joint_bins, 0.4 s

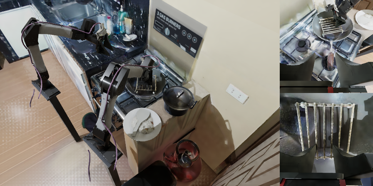R joints 12 119 82 -19 -12 -23, 473 -185 32, 49 32 -81, 61 -79 7, 45. L joints -14 98 70 -2 47 22, 418 88 195, 40 -85 -34, -90 -43 0, 56. Camera -155 -727 926, 47 44 -77, 69 -73 0

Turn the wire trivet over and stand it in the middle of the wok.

128 128 129 127 128 128 0 128 128 128 128 128 128 165
